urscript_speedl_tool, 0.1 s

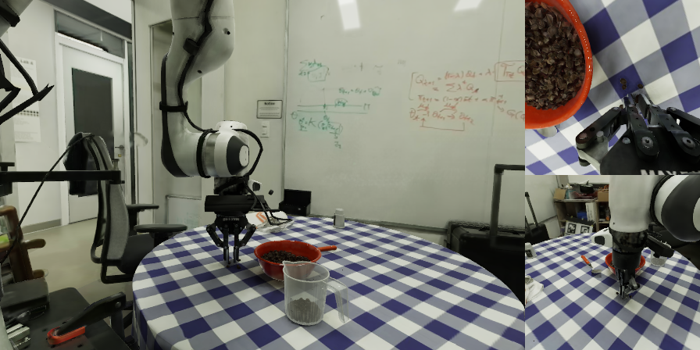R -76 281 692, 0 100 0, -100 0 -9, 15. Camera 298, 0 9 100, 100 -2 0

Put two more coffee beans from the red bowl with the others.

speedl(in_tool([0.000, 0.006, -0.044, 0.00, 0.00, 0.00]), a=5)
rq_move(211)
